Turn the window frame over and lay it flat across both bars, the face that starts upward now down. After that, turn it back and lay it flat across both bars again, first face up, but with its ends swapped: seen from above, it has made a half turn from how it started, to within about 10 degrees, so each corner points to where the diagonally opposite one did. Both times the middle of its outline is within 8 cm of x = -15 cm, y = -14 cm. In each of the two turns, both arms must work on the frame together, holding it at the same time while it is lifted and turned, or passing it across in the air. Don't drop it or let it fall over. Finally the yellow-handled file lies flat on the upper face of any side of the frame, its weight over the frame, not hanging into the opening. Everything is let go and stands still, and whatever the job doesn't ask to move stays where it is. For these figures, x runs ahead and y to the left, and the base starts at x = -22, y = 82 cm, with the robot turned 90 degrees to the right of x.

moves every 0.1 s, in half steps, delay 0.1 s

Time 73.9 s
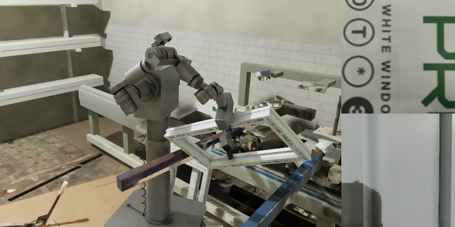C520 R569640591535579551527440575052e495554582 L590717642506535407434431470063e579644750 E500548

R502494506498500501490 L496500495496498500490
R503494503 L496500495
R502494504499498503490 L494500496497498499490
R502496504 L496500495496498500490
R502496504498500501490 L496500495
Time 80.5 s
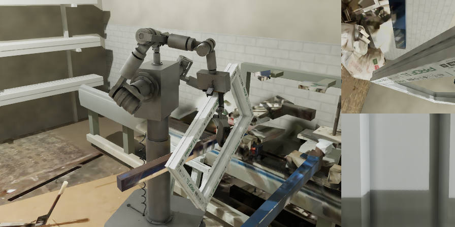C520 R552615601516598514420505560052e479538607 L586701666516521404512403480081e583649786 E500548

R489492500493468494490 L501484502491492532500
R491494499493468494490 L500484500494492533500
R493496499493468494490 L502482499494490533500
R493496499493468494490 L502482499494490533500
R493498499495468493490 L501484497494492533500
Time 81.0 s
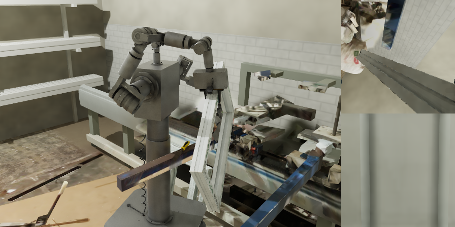C520 R550613602518597514406512532052e475536605 L586696666519520404544411490081e583648788 E500548

R495498498495468493490 L500482496492492533500
R497500497493466494490 L500480496492492533500
R497502497494468496490 L498480496494492533500
R497502499494468496490 L500480496494492533500
R499502498494470496490 L500480496494492533500
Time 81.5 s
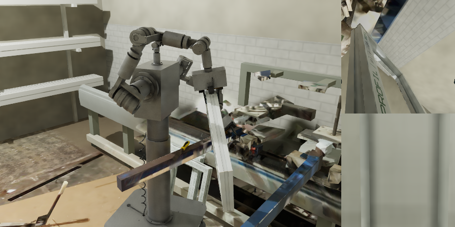C520 R548613602518597515402518502052e473535602 L586691665520520404571429500081e583648790 E500548

R501504497496468495490 L500480494494492533500
R501506497496468495490 L499480492492492533500
R503506497495470498490 L499478492492494533500
R504508498495470498490 L499478492494494533500
R504510498497472497490 L499478492494494533500
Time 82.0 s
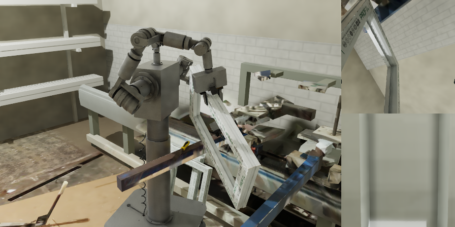C520 R548614602516597517406520472052e474536598 L586686664520520404589456510081e583647791 E500548

R504508498495470498490 L499478492492494533500
R506510498495470498490 L499478492494494533500
R506510498495472498490 L498478490495494535500
R506510500495472498490 L498478490493494535500
R506512500495474498490 L498478490492496533500
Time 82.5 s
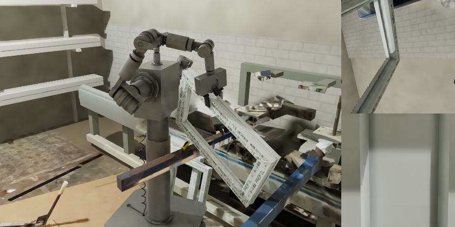C520 R549617602513598517417520447052e477537595 L586680662520520404598489518081e583647791 E500548

R506512500495474498490 L498476490494496533500
R506512500495474498490 L498478490494496533500
R507512501496474500490 L498478490492496533500
R507512501496474500490 L498480490492496533500
R507514501495476498490 L496480491492496533500
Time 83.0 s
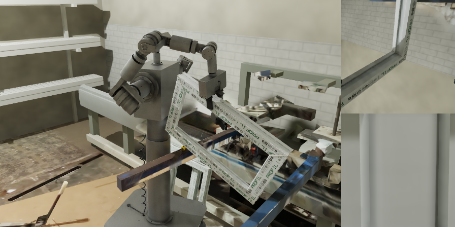C520 R551620602510598516433519428052e480539594 L586673659517519403595522521081e583648791 E500548

R507514501495476498490 L498478490493496535500
R507514501496476500490 L498480490495498535500
R508514503496476500490 L496480491494498533500
R508514503496478500490 L496478491492496533500
R507514501496478500490 L498478490492498533500
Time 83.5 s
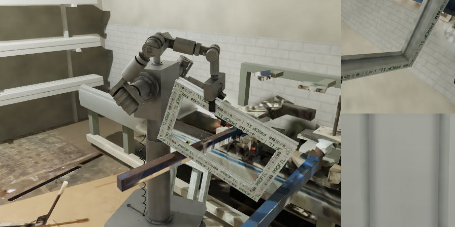C520 R552623603508599514450516415052e484541593 L585667656514517402582554521081e581650790 E500548

R505514502494478500490 L497480488492498533500
R505514502494478500490e516508513 L498480490493496535500
R506514504496478500490 L496480491493498535500
R505514502496478500490 L496480491492498533500
R505514502496478500490 L496482491492498533500
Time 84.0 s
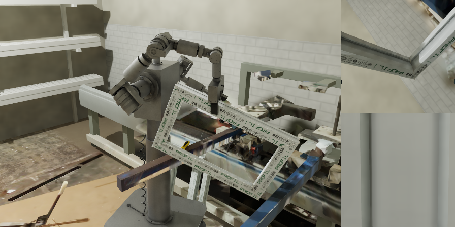C520 R554627604505599512468513406052e488543595 L584662654510514402559579517081e580653789 E500548

R506514504496480500490 L495482489492500533500
R506514504494480500490 L497480488492498533500
R505514502494480502490 L498480490490498534500
R505516502496478502490 L494480491490500534500
R506516504496478500490 L496482491493498535500
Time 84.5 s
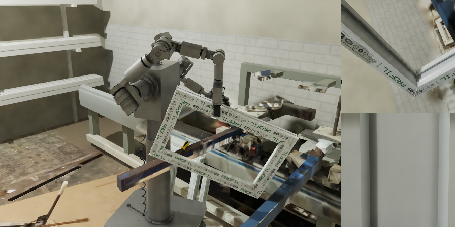C520 R555630605502600508486509401052e491546596 L583656651508508401529595510081e577657786 E500548

R506514504496478500490 L495480489492498533500
R503514503496480502490 L495480489491500532500
R503510501498486501490 L498490494495500519500
R503508501497488499490 L498492494496500517500
R503510501497486499490 L497488493494500522500
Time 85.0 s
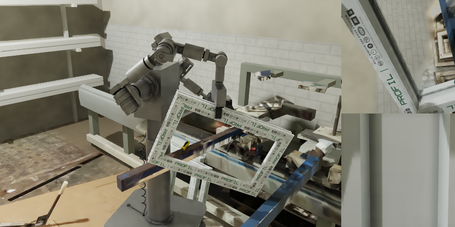C520 R556633607500600506503506400052e494548597 L583652649507504400503600504081e575660784 E500548

R503510501498484501490 L497488493496500521500
R503510503498482501490 L497490493495500519500
R503510503498484501490 L498490494494500517500
R503508501500486500490 L498492494496500517500
R503506501500488500490 L498492494497500514500
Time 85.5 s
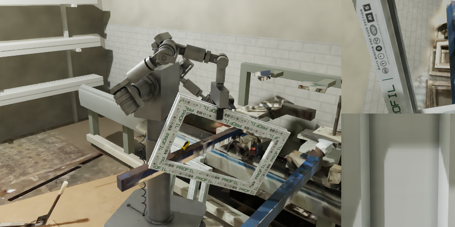C520 R557635608499600505517505402052e496549597 L582649647507500400484599499081e573663782 E500548

R502504499498492501490 L498494494497500510500
R504506498500490500490 L498494496497500508500
R504506500502488499490 L498494496497500510500
R503506501500486500490 L498496494497500510500
R502506499500488500490 L498496494499500507500
